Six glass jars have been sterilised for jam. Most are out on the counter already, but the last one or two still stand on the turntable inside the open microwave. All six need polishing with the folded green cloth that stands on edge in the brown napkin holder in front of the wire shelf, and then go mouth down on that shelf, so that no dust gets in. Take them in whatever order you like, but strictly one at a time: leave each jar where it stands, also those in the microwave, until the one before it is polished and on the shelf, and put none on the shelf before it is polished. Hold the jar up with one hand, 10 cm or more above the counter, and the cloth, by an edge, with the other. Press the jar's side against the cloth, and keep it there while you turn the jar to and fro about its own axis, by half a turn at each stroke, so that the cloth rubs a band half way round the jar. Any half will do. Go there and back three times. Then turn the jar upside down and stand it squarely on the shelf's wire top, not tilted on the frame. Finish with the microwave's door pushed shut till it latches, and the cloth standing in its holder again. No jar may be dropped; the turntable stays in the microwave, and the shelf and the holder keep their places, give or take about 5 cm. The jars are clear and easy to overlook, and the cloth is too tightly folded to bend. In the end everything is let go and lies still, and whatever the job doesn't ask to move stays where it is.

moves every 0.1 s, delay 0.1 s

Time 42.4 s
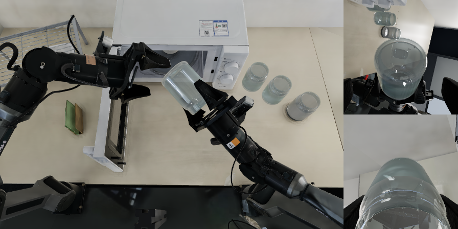C568 R511626317434473570460591496074 L493616319585550517548414515099

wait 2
L512504500
L523508500
L520508500
L518511504
L517512505
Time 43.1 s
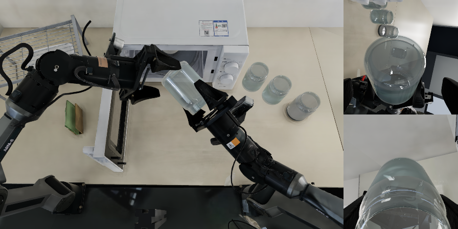C568 R511626317434473570460591496074 L499617319586549516547413514099

L514511504
L512511504
L510510503
L510510503
L508509502
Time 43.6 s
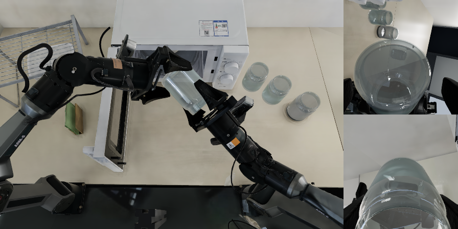C568 R511626317434473570460591496074 L505620320586549517547413514099

L506508502
L506508502
L507508502
L507508502
L505507501
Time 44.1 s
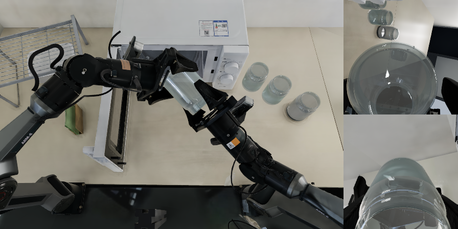C568 R511626317434473570460591496074 L508623321585549517547413515099

L502505501
L500503500
L500503500
L500503500
L499503500
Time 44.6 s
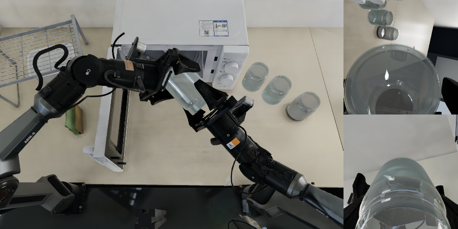C568 R511626317434473570460591496074 L509623321585549517547413515099

L499503500500500501492
L499502500500500500492
L500502500500500500495
hold
hold
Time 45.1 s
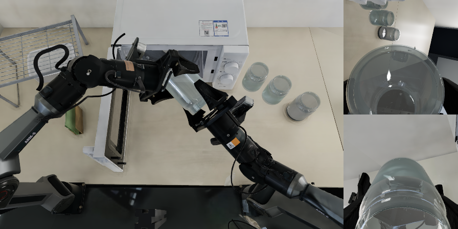C568 R511626317434473570460591496074 L509624321585550517548413515091

hold
L500500499500500500460
L500499499500500500460
L500499500500500500460
L500499500500500500460
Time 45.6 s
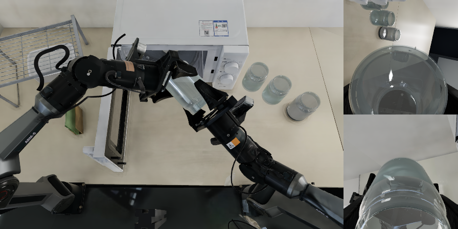C568 R511626317434473570460591496074 L509624322585550517548414515075

L500499499500500500460
L500499499500500500460
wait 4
R500500499500500500526
R500500500500500500526
R499501500500500500521
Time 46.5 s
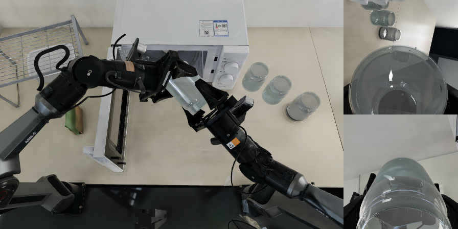C568 R511626317434473570459591497087 L509625321585551517549414515075

R500504500
R499505500 L499498501
R500505500
R500505500
R508507492 L490495511
R516509483 L480492521
R517510485496501497500 L471490527504497502490
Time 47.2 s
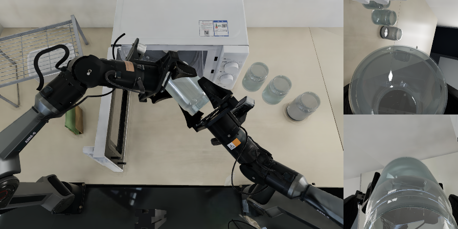C568 R512626315434472569459591498099 L508625322584551516549414515075

R515509491495502495500 L467490528506495504490
R510508497495502495500 L472492522506495505490
R507508501494502493500 L470493521507495506490
R505508505492502492500 L466493522508494507490
R505507508491503491500 L462493524508493507490
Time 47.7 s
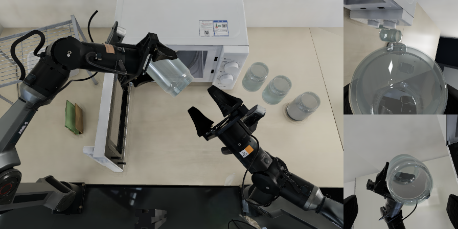C568 R517629312434480572464593493099 L496623333580555524553417515075

R504504507494502494500 L472493516507495505490
R505505507494503494500 L471492514507495505490
R507506508493503494500 L467491515507494506490
R508507509492504492500 L462491517508494508490
R506505506494503494500 L470491513507495506490
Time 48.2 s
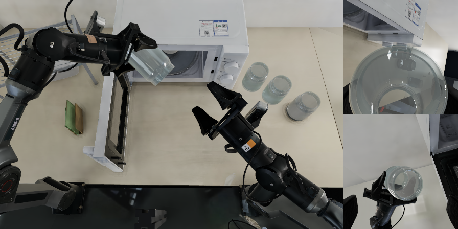C568 R519632315436495576474595485099 L483623342572560534559421515075

R507506505494503494500 L470492512507495506490
R508507507493504494500 L465493514507494507490
R510508508492504492500 L461493516508494508490
R507505506494503494500 L470492512507495506490
R508509507493503493500 L469493511507495506490
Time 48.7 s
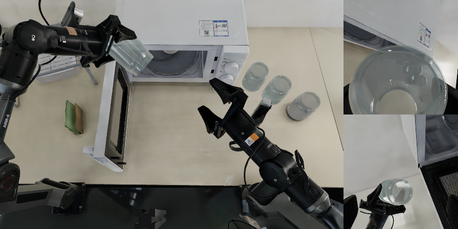C568 R522635318439507579482596477099 L470623349563564544565426515075

R510512509491504492500 L465493513507495507490
R513515511489505490500 L460494515507494508490
R509511508492504492500 L470494511506495507490
R510512508492504492500 L469496511505495507490
R513514509491504491500 L465497513505495508490
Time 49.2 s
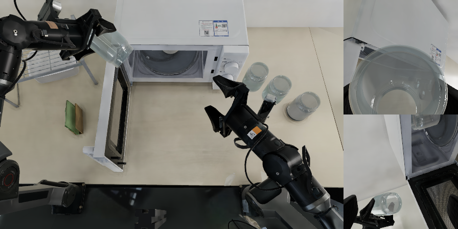C568 R526638321445522581490594468099 L457623354554566552570431516075

R516516511489505490500 L460498515506494509490
R511512508492503492500 L469498512505495507490
R512512507491503492500 L469502513504495508490
R515513508490504492500 L465503516504495508490
R519516510488505490500 L459504519504494509490
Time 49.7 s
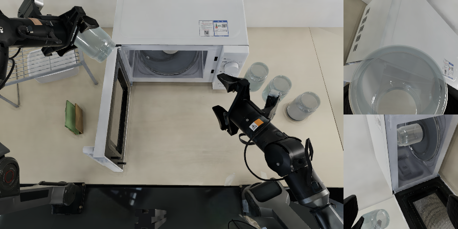C568 R532643324453537580498591458099 L445623359544568558575437518075

R514512507491503493500 L469502515504495507490
R516513507491503492500 L468502514504495508490
R520514508491503491500 L464502516504494509490
R523516510489504490500 L459504518505494510490
R516512507491502493500 L467502515505495508490
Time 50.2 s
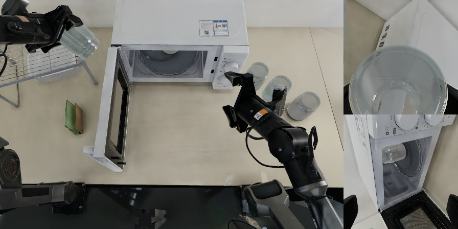C568 R539648328463552577506584447099 L432626364533571562580444522075

R518512506490502494500 L467502515504495508490
R523514507489503492500 L463504516504495508490
R527516508488503491500 L457505517504494510490
R519512505491502494500 L466502514504495508490
R523512505491502493500 L466502514504495508490
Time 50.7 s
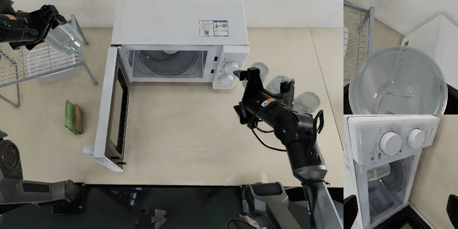C568 R547653331471565571511576435099 L418630369522573565584452526075

R528514506489502492500 L463502515505495509490
R534516508487502490500 L458503517505494510490
R524513505490501492500 L466500513504495508490
R527513504490501492500 L465501512504495509490
R532514504489502492500 L462502513504495510490
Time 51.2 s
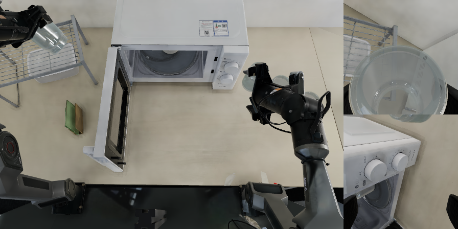C568 R557659334480576562516565425099 L405634374511573567586459530075

R539516505487503491500 L456502515505495511490
R528512503490502493500 L466501512504496508490
R530512502489501493500 L465501512504496509490
R535513502488501493500 L462501513504495510490
R542516503486502492500 L456502514505495511490
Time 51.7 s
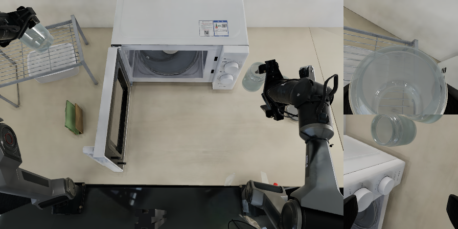C568 R570663337489585551520552417099 L392638378501572569588467534075

R531513501490501494500 L465499511504496509490
R532512500490501494500 L464500510504496509490
R536513500489501494500 L462500511504495511490
R543514501487501493500 L456501513505495512490
R532511499490501494500 L465499510504496510490
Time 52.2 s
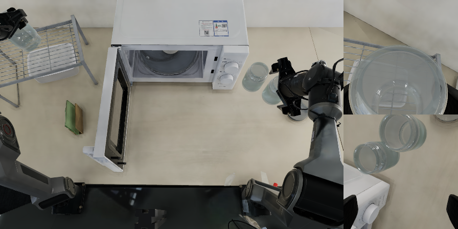C568 R584669339498592539523539411099 L379642382490571570589475538075

R532511498490501494500 L464499510504496510490
R536512498489501494500 L462500510505495511490
R543514499487502493500 L456501512505495513490
R532511498490501495500 L465499509504496511490
R532510497490501495500 L467499508504496511490
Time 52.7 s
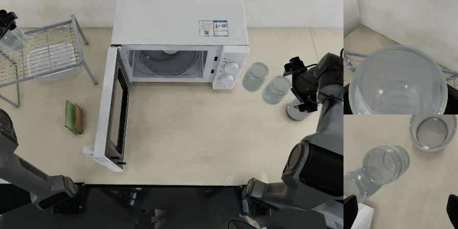C568 R598674340506596527525525406099 L365647386479567571589484542075

R536511497489501495500 L467499508505496511490
R543513497487502494500 L464498509505496512490
R531510495490502496500 L472497506504497510490
R532510494490502495500 L473499506504497511490
R533509495490501495500 L473499507504498512490
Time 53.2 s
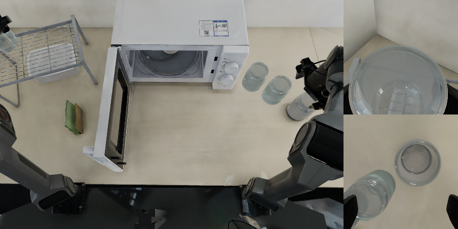C568 R611678341512598515525511404099 L355651389469564571589492546075

R532509495491501495500 L475499506505498512490
R521506494493501497500 L482507503503498508490
R511502494496501499500 L489511502502499506490
R505500494497501500500 L494511502502499504490
R504499494 L495504502503500503490
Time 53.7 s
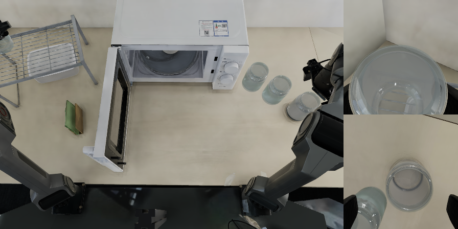C568 R619681342516598509526504404099 L349657390463560571588500547075

R503500494498502500500 L496501502503500503490
R503500495498502500500 L496499502503500503490
R503500496 L496500502503500503490
R502500497 L496501502503500503490
R501500498 L496502502503500503490
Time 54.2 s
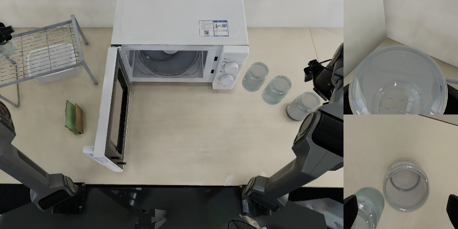C568 R619681341516598507526503403099 L349661390462559571588500547075

L497501502503500502490
L497501501503500502490
L497501501
L497500500
L497500499
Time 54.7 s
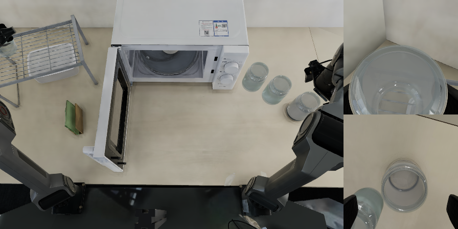C568 R620681340517598507525502403099 L348662391462557573588500547075

L497500499
L497500499
L498500499
L498500499
L498500499
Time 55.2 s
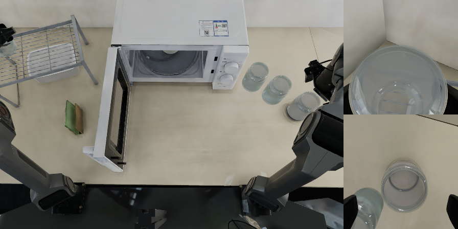C568 R620681340517598507525502403099 L348662391461556573588500547075

L498501499
hold
hold
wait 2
L500501500499500500515
L500500500499500500515
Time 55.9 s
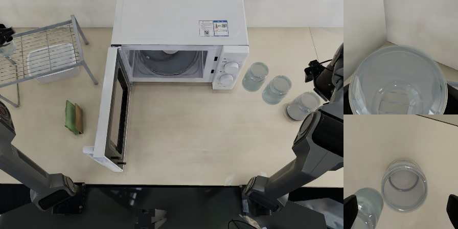C568 R620681340517598507525502403099 L348662391461556573588500547076

L500500500499500500512
hold
hold
hold
L507493490
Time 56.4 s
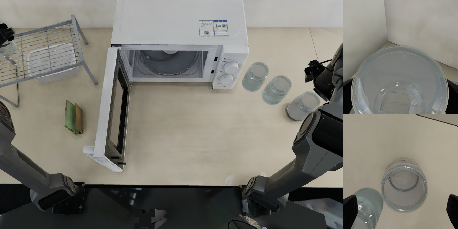C568 R620681340517598507525502403099 L347662391461556573588501547089

L513486480
L518480472
L519475469
R501513499498500505500 L521479467498500499500
R502526498497500510500 L524485466495501498500
